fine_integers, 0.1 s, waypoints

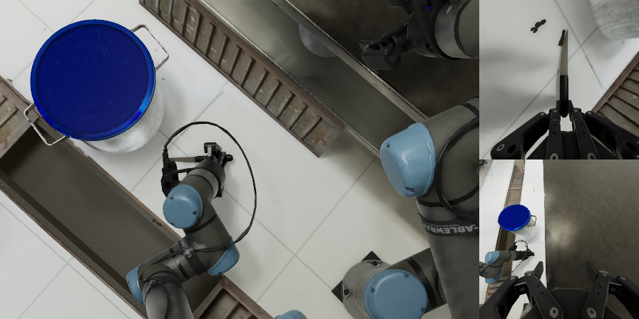R 377 -433 568, 48 -2 -88, -1 -100 2, 87. L 472 -157 28, 19 -46 -87, 72 -54 45, 18. Camera 282 -38 1436, 11 -11 -99, -69 -73 0
37706,-43255,56793,30234,-1,7696,8733,47199,-15748,2846,23761,11027,-231,1849

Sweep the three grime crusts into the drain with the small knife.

37706,-43252,56798,30234,-1,7698,8735,45978,-14042,2855,24016,10678,-108,20
